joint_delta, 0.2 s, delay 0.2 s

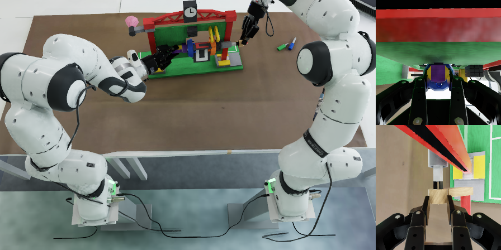R joints -5 28 15 -81 14 88 -82, 578 -236 177, -40 30 -86, 91 8 -40, 28. L joints -12 7 -14 -142 -142 117 73, 537 63 166, 57 -82 -3, 1 -3 100, 34. Camera -249 16 1089, 42 0 -91, -2 -100 -1

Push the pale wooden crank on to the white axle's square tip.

R514501507500506508524472 L500500500500500500503466
